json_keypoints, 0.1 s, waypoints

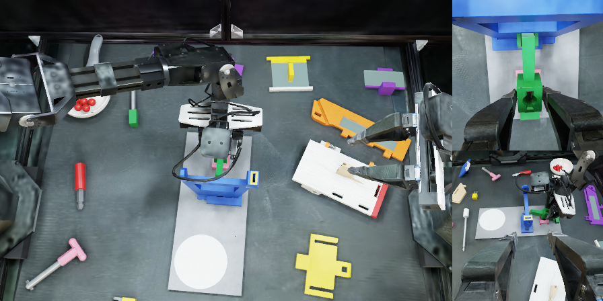R 29 -193 306, 9 87 -49, 100 -9 2, 34. L 126 3 62, -36 2 -93, 4 100 1, 26. Camera -173 -23 868, 35 2 -94, 2 -100 -1
{"right": {"points": [18.6, -297.5, 364.4, 2.1, -190.7, 305.6, 56.1, -195.7, 306.5]}, "left": {"points": [169.4, 0.1, 174.3, 127.1, 25.5, 62.5, 125.4, -20.4, 62.1]}}

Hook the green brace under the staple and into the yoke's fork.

{"right": {"points": [18.4, -297.0, 364.7, 2.1, -190.0, 306.0, 56.3, -195.1, 307.0]}, "left": {"points": [169.7, 0.9, 174.1, 126.7, 12.6, 62.3, 125.9, -7.4, 62.3]}}
